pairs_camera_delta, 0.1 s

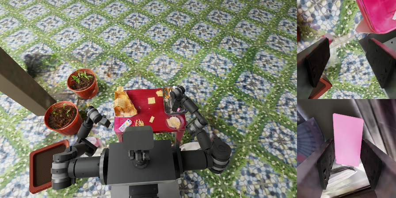R 245 82 1398, 0 50 87, -42 79 -45, 30. L -356 201 1232, 3 44 90, 89 39 -22, 44. Camera 1266, 0 -51 -86

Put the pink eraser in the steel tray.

R: grip=-1 | L: position x=+0 y=+0 z=+0
